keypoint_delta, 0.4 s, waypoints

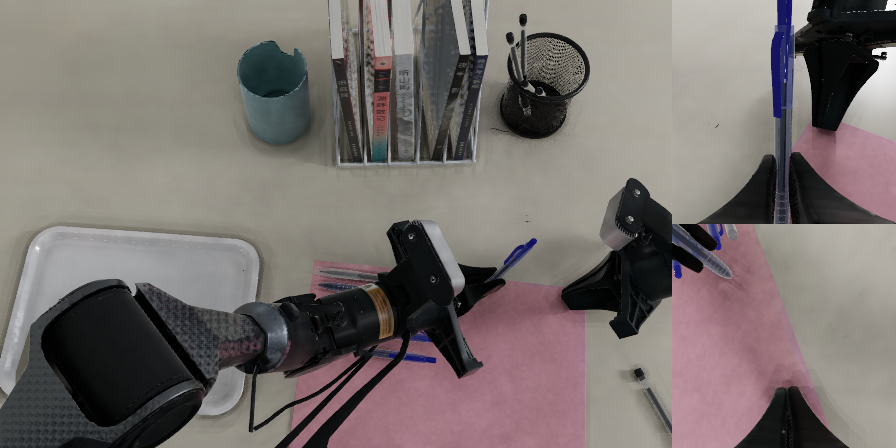R 239 839 283, -69 72 -4, 41 44 80, 0. L 137 798 285, 85 39 36, 39 0 -92, 8. Camera 853, -2 92 40, 100 2 0

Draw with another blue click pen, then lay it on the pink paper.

R500502499503504500504504500 L497505450502503485512503472
